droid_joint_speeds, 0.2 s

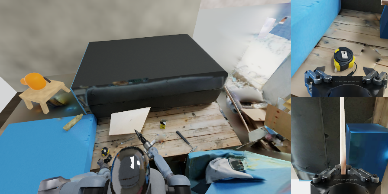R joints -51 81 -3 72 100 -9 -16, 576 78 185, 78 62 -1, 0 -1 -100, 10. L joints 49 -23 44 -110 -78 -28 -58, 357 381 77, 70 31 -64, 40 -91 1, 94. Camera -93 -65 1387, 69 2 -72, -1 -100 -3

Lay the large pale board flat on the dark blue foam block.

[0.19, 0.13, -0.03, -0.27, -0.01, 0.00, -0.04, 1.00, -0.03, -0.04, -0.01, 0.09, -0.04, 0.03, 0.06, 0.09]
